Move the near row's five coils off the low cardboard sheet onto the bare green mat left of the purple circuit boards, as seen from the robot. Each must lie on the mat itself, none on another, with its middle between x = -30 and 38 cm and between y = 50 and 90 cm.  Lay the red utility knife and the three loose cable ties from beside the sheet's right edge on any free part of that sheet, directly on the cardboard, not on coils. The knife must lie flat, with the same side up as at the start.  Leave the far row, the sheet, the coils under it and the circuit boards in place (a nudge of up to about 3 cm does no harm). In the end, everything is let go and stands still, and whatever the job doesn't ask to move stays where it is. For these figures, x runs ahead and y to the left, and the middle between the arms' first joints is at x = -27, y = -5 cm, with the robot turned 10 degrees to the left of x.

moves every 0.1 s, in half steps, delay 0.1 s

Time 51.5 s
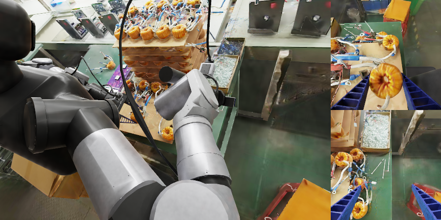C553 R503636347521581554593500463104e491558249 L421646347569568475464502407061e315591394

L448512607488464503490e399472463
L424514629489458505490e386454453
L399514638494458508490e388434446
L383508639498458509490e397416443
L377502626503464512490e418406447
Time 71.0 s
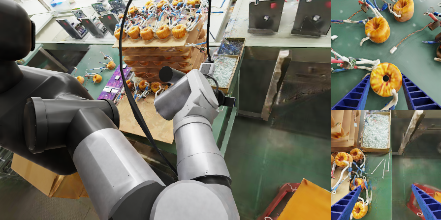C553 R503636347521581554593500463104e491558249 L287678426452571552573500568060e279582367

L502502499500502500526
L502502499499500498522
L503504495499500498505
L503504495
L500506494
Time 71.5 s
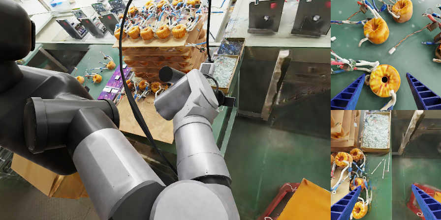C553 R503636347521581554593500463104e491558249 L288678427452570553574500568084e279581367

L500506494
L519466480
L536426466496502499500
L563420475491510497460
L578432483485514498460
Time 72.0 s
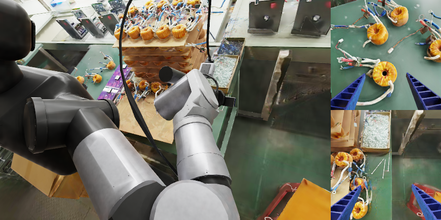C553 R503636347521581554593500463104e491558249 L292668424452571552574501567078e278577369

L593436495483518499460
L597436503483520499464
L597438503483522499476
L599440502484522501490
L559466503492512500500
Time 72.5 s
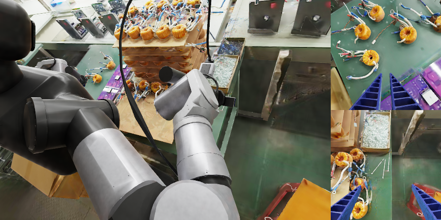C553 R503636347521581554593500463104e491558249 L314651422459578547584513553017e282574377

L524490503e508492514
L501502496e500486506
L501502498
L503504495
L503504495
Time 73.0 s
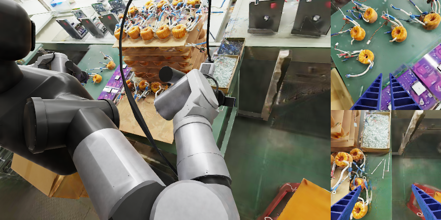C553 R503636347521581554593500463104e491558249 L319648423460579547586514550017e285574381

L503504495
L503504495
L503504495
L503504495
L501502498
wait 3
L513510494495506497500e502500501
L544530485482524497500e512506511
L581552470472544496500e523514522
L612566456465560494500e536518531
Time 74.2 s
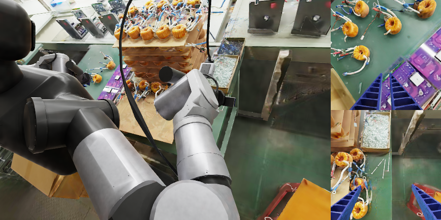C553 R503636347521581554593500463104e491558249 L326653420468584544592516536017e287575383

L623568443460570493500e542516537
L617558438464572492500e545510539
L600546437471566494500e544506535
L574534447478554496500e538504528
L543520468487534498500e524500518
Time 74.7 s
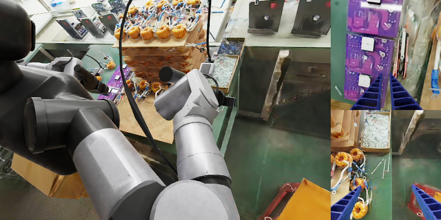C553 R503636347521581554593500463104e491558249 L354668405495596526595512472017e297578391

L514508490496512499500e511498507
hold
hold
hold
hold
L501504504500500500484
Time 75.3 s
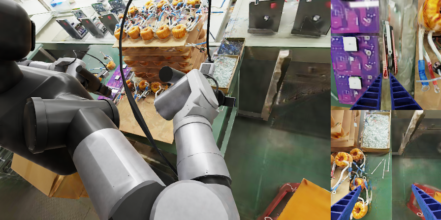C553 R503636347521581554593500463104e491558249 L358669402499597523592510462017e299578393

L502508506500500500484
L501510504500500500495
L501510504
L501510504
L499510502
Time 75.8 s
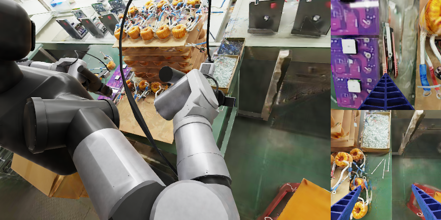C553 R503636347521581554593500463104e491558249 L358671403499597523592510462000e300578393

L499510502
L499512502
L501512502
L498512501
L499512502
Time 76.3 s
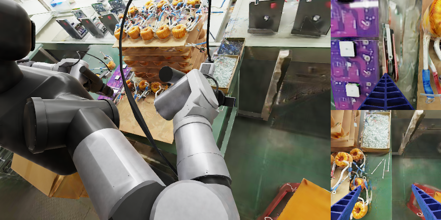C553 R503636347521581554593500463104e491558249 L358673404499597523592510462000e300580393

L499510502
L498510501
L498512499
L498514499
L499514498
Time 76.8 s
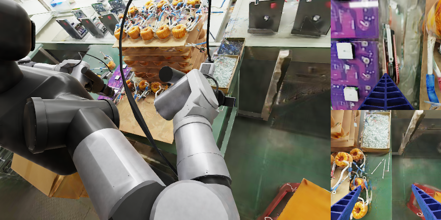C553 R503636347521581554593500463104e491558249 L358676405499597523592510462000e301581393

L498512499
L498510499
L498510499
L499510498
L499510496
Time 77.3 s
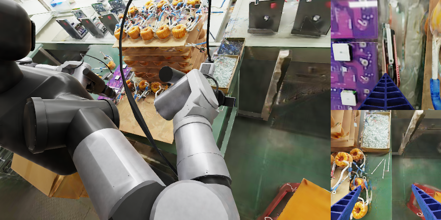C553 R503636347521581554593500463104e491558249 L358678405499597523592510463000e301582392

L499510498
L498510499
L498510499
L499510496
L501512496
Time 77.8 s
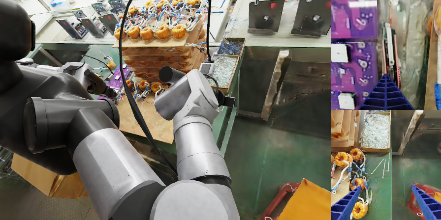C553 R503636347521581554593500463104e491558249 L358680405499597523592510463000e301583392

L500500500
hold
hold
hold
hold
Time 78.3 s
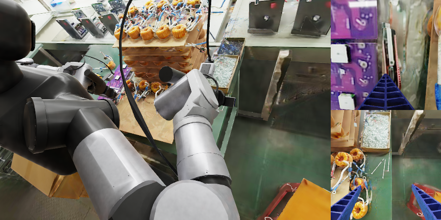C553 R503636347521581554593500463104e491558249 L358680406498597523592510462000e301583392

L499502498
L499504498
L500504500
L503504495
L505504490
L506504486
L507504481
L506504479
L506504477
L502504479
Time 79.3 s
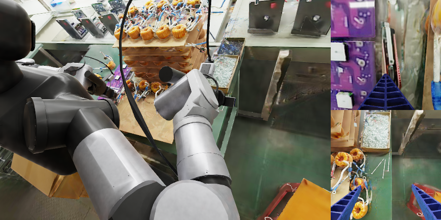C553 R503636347521581554593500463104e491558249 L359680404498597524592511463000e302584392

L502504479
L501504481
L502504485
L501504489
L501504489
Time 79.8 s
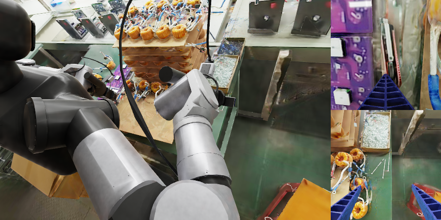C553 R503636347521581554593500463104e491558249 L359680402498597524592511463000e302584392

L501504489
L501504489
L501504489
L502504491
L502504491
L500488492
L500474492
L502472491498498494500
L505480488495494491500
L501490483494494493500
L500492487496496493540
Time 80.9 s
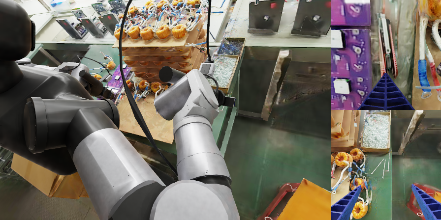C553 R503636347521581554593500463104e491558249 L359676398502598520593505464000e299581391

L500494487496498495540
L499496490497498497535
L502498491496496495516
L498498492496496495505
L500496492497498497500
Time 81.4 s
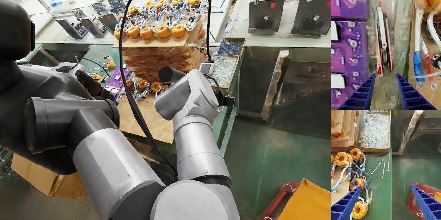C553 R503636347521581554593500463104e491558249 L360675395507598516594499466045e297580390

L500496494499498496500
hold
L497500503
L499498504
L499498504
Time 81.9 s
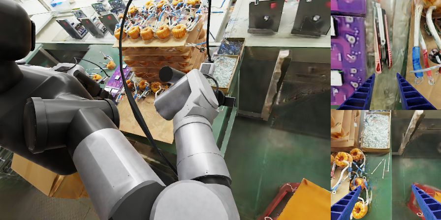C553 R503636347521581554593500463104e491558249 L360674394509599515594497467045e295579389

L497498505
L497500505
L499500504
hold
L499498504
L499498502
L499500504
L499500504
L497500505
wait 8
L502512506497500497500
L505526511494500493500
L500526508495498497500
L499522502
L503518497
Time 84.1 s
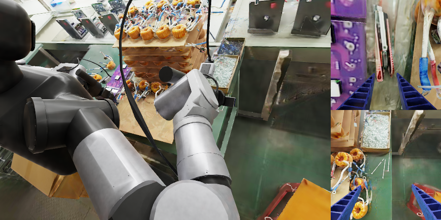C553 R503636347521581554593500463104e491558249 L361678396511599513594494468045e295579389

L501514498
L501510498
L501508496
L501508496
L500510494
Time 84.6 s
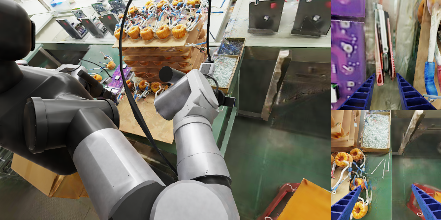C553 R503636347521581554593500463104e491558249 L360681397511599513594494468045e296581389

L500508494499500498460
L500506494500500500460
L498504492498500501462
L498504492498500501462
L498504492498500501462
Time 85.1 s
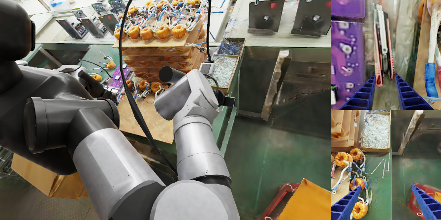C553 R503636347521581554593500463104e491558249 L361681397511598514594493468039e295580389

L495462491
L494422487
L499404496499512498490
L498406492498524499490
L494414493498530501490
L494420493498532501490
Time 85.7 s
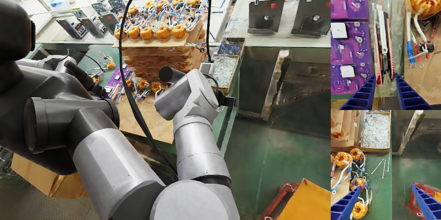C553 R503636347521581554593500463104e491558249 L358662394512599509590493458039e291567389

L491424492498532501490
L492422494498532501490
L498454499500518500490
L503486503
hold
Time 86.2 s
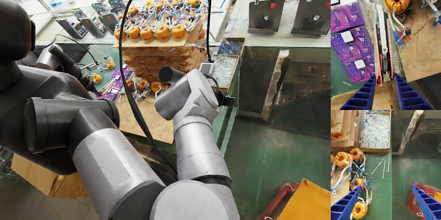C553 R503636347521581554593500463104e491558249 L356647392512599504579493439039e289554387

hold
hold
L516504489499512498490e509510510
L552514466498542494490e532530532
L591524433497578490490e567550557
L603528413500602492490e600550570
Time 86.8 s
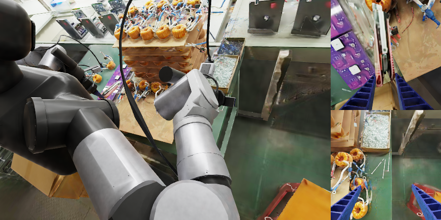C553 R503636347521581554593500463104e491558249 L366650385517599499555490417039e296558393

L586526410505608494490e617536565
L557520425508596500490e611518550
L528514454507562502490e578506529
L508506483502524501490e530500510
hold
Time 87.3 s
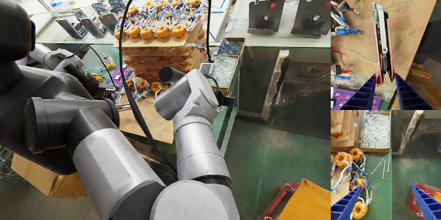C553 R503636347521581554593500463104e491558249 L380654370515598492492493401039e317565404

hold
hold
hold
R500500500500500500460 L500524500
R500500500500500500460 L500550500
R500500500500500500460 L496558495
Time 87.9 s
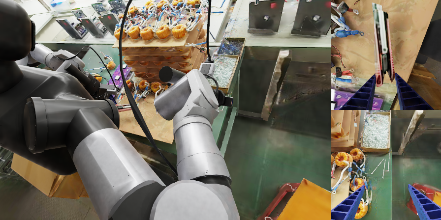C553 R503636347521581554593500463080e491558249 L380657370516598493491494401039e317566404

R500500500500500500460 L496552495
R500500500500500500460 L499536496
R500502500500500500475 L497526497
R500502500500500500491 L499516498
L499512496
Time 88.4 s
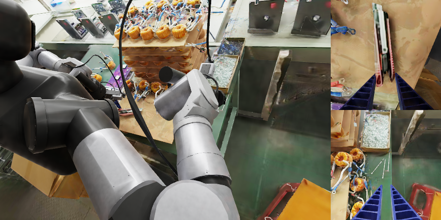C553 R502637347521581554593500463018e491558249 L380667370515599492491493401039e318573403

L501506496500500500514
L499502496500500500514
L492474502499500502511
L483444507500500506500
L486430517502500506500
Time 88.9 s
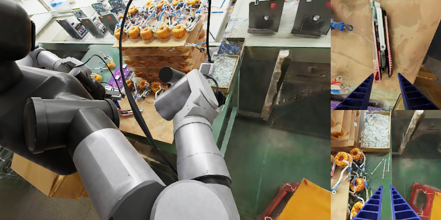C553 R502637347521581554593500463017e491558249 L378664370513599491492492401051e317571403

L492454509
L481464520502500506500
L460458527502500514500
R500502500 L460454535504500513500
L473466523503500510500
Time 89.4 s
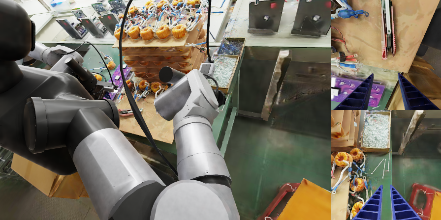C553 R502637347521581554593500463017e491558249 L371652375505600492493492401051e314560403

L477472519502500508500
L476474518500500508500
L479476519500498508500
L482482516502500506500
L485486513502500506500
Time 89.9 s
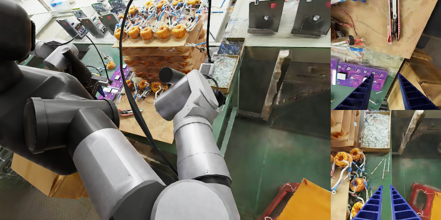C553 R502637347521581554593500463017e491558249 L365645380497600493493493400051e311554402

L488488508
L492490509
L492490507501500504500
L493492506
L495492506
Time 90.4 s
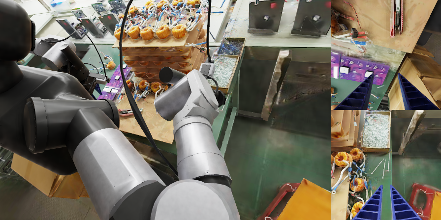C553 R502637347521581554593500463017e491558249 L362642381494600493494493400051e310552401

L493492504501498502500
L493494504
L497496503
hold
hold
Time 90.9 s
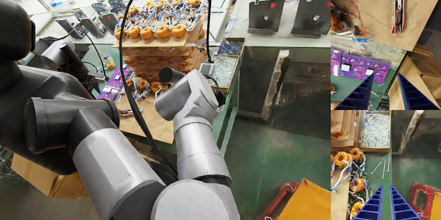C553 R502637347521581554593500463017e491558249 L361641382494600493494493400051e309551401

hold
R504502501e500506500
R516508499500506500500e500514500
R530518495499512502500e501526504
R538530495497516505500e504538507
R545542497495518506500e506550515
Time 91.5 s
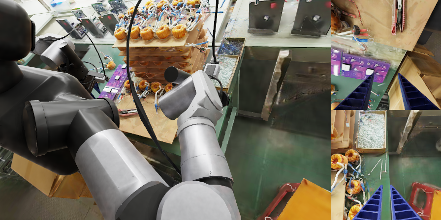C553 R507639346524582553591501458017e491562250 L361641382493600493494493400051e309550401

R542552500492518509500e509558524
R534562502491518511500e510564533
R522570510489516514500e511566543
R509576516486512517500e512568555
R495578525484508517500e513564565
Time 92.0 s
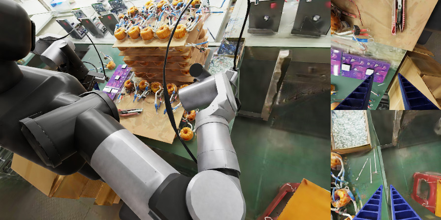C553 R515655347523588542583505444017e493577258 L361641382493600493494493400051e309550401

R484576530482504516500e513558573
R473570535481498514500e511550580
R468560539481494514500e510542583
R467550537480492510500e508532583
R473540535481492506500e505522580
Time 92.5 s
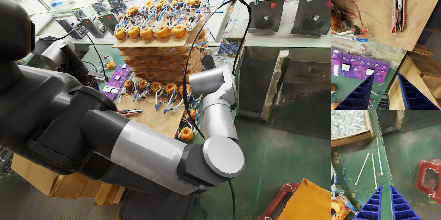C553 R510673355511596526582506443017e496590277 L361641382493600493494493400051e309550401

R474530531482490503500e503516572
R480520525486492502500e501508558
R487512519490494501500e500504542
R493506511494496500500e499502525
R493502504e498502509
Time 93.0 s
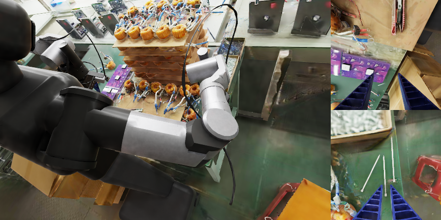C553 R506679361508599514585500448017e497593292 L361641382493600493494493400051e309550401

R496502499
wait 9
R500504500
R501510502
R502512501
R504510499
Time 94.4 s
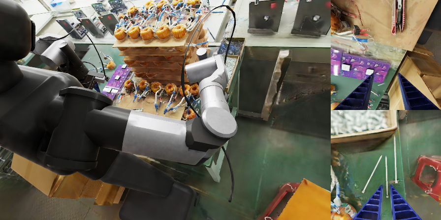C553 R505680362508599513586500449017e497594293 L361641382493600493494493400051e309550401

R504510501
R502512501
R500512500
R502508501
R502508501
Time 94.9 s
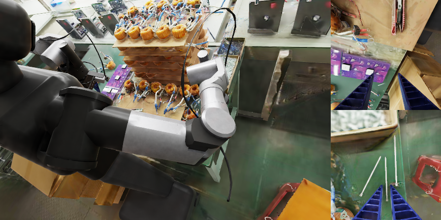C553 R505683362508599513586500449017e496595294 L361641382493600493494493400051e309550401

R502508501
R501508502
R502506501
R500500500
hold
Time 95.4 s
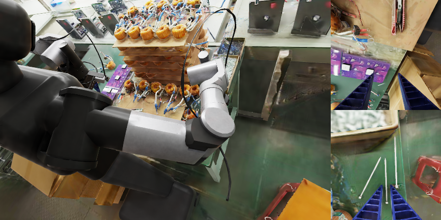C553 R505684362508599513586500449017e496596294 L361641382493600493494493400051e309550401

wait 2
R500502500
R500504500
R500504500
R500506500
R499506498500500500483
R499504498500500500483
R497502497500500500495
R501500496
hold
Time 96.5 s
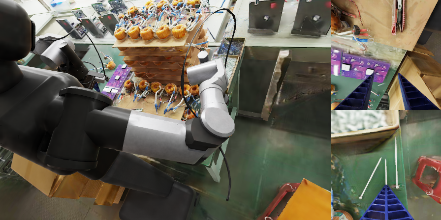C553 R505684362508599514586500449001e496595294 L361641382493600493494493400051e309550401

hold
R487458498498498501500
R473418493
R448414499502492499500
R424428498502488499500
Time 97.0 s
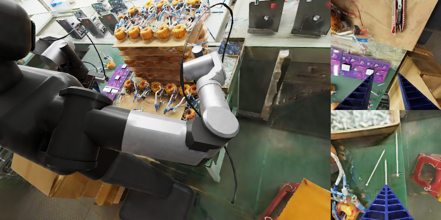C553 R501674360508599512586499450001e498592293 L361641382493600493494493400051e309550401

R412438493500488500500
R417436495500488500500
R416436498500488500500
R415436496500488500500
R413438497501488502500e513470542
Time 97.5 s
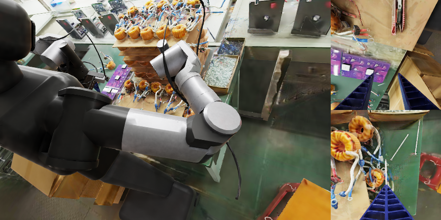C553 R477656357506599511591499458001e500589295 L361641382493600493494493400051e309550401

R415438496502488499500e513462552
R454462499501490498500
R484488503
hold
hold
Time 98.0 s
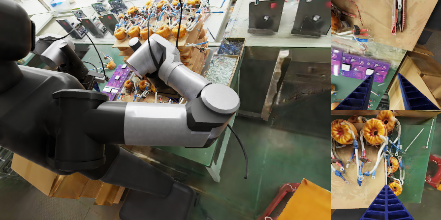C553 R466648357506599512593499463001e500586302 L361641382493600493494493400051e309550401

R492510494e496510499
R465534473498496499500e484532496
R432556445496494499500e471558492
R407556434499492502500e462568484
R407542440501494504500e461562482
R434522459502496506500e471540488
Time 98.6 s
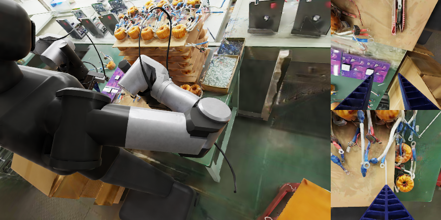C553 R453658347506599512594498466001e495596300 L361641382493600493494493400051e309550401

R471508481e489516493
R495502497
hold
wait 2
R498504501
R498510501
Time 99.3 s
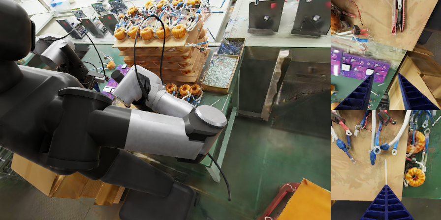C553 R447660343504599513595500467001e492600298 L361641382493600493494493400051e309550401

R499528498e512482507
R501542498e514480506
R508536498
R504524499
R502516499e507488510
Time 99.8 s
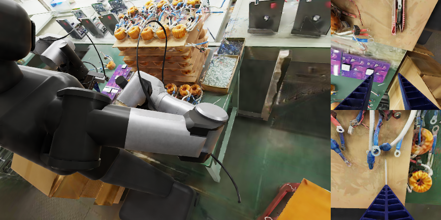C553 R447667343504599513595501467001e494598298 L361641382493600493494493400051e309550401

R499512498e511484516
R504504501499500498516
R504500501499500498516
R502500501499500498511
hold
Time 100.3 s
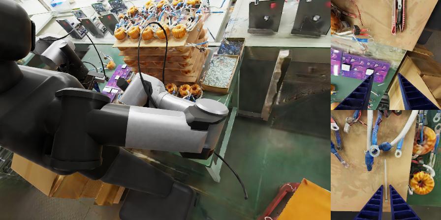C553 R447669343504599512595500468016e496595300 L361641382493600493494493400051e309550401

hold
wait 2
R525464513501508502500
R547430526499516502500
R572420545502522501500
R577430550501526502500e538416501
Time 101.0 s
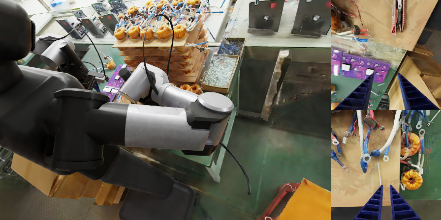C553 R453660346503599510592501460016e499590300 L361641382493600493494493400051e309550401

R586434550501528502500e534416500
R586432552501526502500
R551460533502516499500
R519488513502506499500
hold
